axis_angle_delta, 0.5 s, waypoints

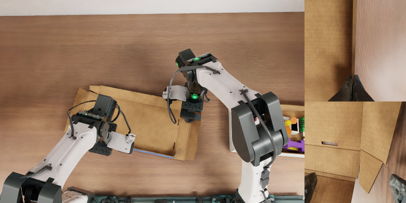R 319 -97 40, -19 3 -98, 96 -20 -19, 90. L 202 192 36, 0 0 -100, -98 22 0, 3. Camera 33 30 886, 35 1 -94, -1 -100 -1

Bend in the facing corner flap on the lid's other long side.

right position: -2.7 0.5 0.8; rotation: -0.18 0.14 -0.97 1.5; gripper: 9.0
left position: -0.5 0.2 -0.7; rotation: 0.59 0.79 0.18 1.2; gripper: 0.0
